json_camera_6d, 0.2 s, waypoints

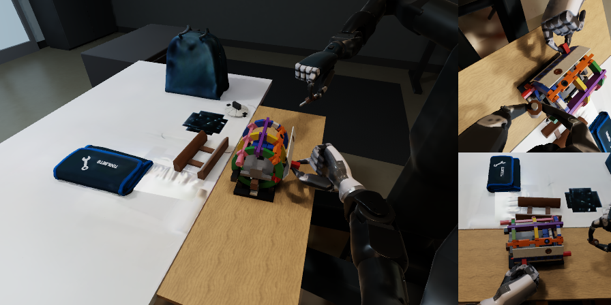R 233 -151 748, -27 94 19, -67 -4 -75, 15, tips 9 94 175, 10 131 186, -6 89 119, -24 94 123, -44 99 121. L 168 35 701, -90 -16 40, 41 -60 69, 12, tips -13 105 175, -12 144 177, 3 103 116, 23 104 115, 41 111 118. Camera 570, 0 -77 -63
{"right": {"position": [0.233, -0.151, 0.748], "rotation": [0.697, 0.326, -0.639, -0.666, -0.036, -0.745], "gripper": 0.015, "thumb": [0.009, 0.094, 0.175], "index": [0.010, 0.131, 0.186], "middle": [-0.006, 0.089, 0.119], "ring": [-0.024, 0.094, 0.123], "little": [-0.044, 0.099, 0.121]}, "left": {"position": [0.168, 0.035, 0.701], "rotation": [-0.134, -0.781, -0.609, 0.406, -0.604, 0.685], "gripper": 0.012, "thumb": [-0.013, 0.105, 0.175], "index": [-0.012, 0.144, 0.177], "middle": [0.003, 0.103, 0.116], "ring": [0.023, 0.104, 0.115], "little": [0.041, 0.111, 0.118]}}

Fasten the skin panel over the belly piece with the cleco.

{"right": {"position": [0.232, -0.151, 0.749], "rotation": [0.695, 0.334, -0.636, -0.666, -0.033, -0.745], "gripper": 0.000, "thumb": [0.009, 0.094, 0.175], "index": [0.010, 0.131, 0.186], "middle": [-0.006, 0.089, 0.119], "ring": [-0.024, 0.094, 0.123], "little": [-0.044, 0.099, 0.121]}, "left": {"position": [0.165, 0.032, 0.699], "rotation": [-0.171, -0.783, -0.598, 0.400, -0.610, 0.684], "gripper": 0.000, "thumb": [-0.013, 0.105, 0.175], "index": [-0.012, 0.144, 0.177], "middle": [0.003, 0.103, 0.116], "ring": [0.023, 0.104, 0.115], "little": [0.041, 0.111, 0.118]}}
